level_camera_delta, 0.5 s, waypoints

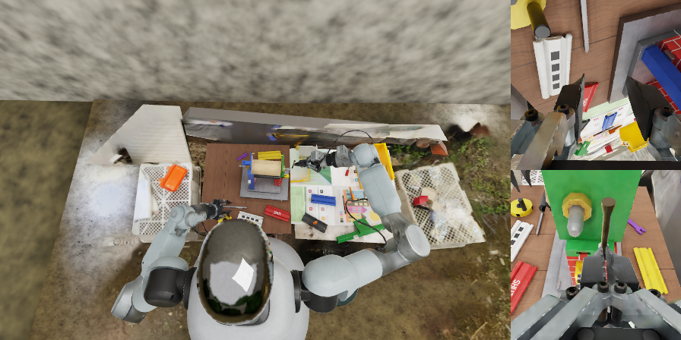R 174 1094 405, -85 52 7, 7 -1 100, 3. L -120 1225 239, 56 78 28, 8 -39 92, 34. Camera 1337, 0 94 33, 100 0 0

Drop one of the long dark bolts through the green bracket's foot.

R481494503499502504497 L500500500500500500501
